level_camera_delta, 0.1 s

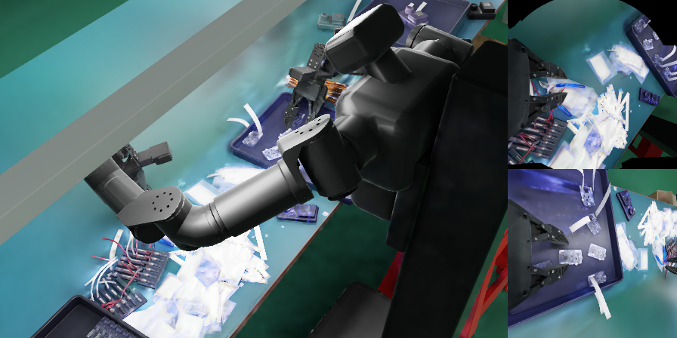R 121 1233 1412, -32 87 -37, -74 1 67, 52. L -246 1215 1071, 36 93 8, 22 0 -98, 36. Camera 1253, 0 70 71, 100 0 0

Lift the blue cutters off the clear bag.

R496475500500500501501 L502508501500500500498
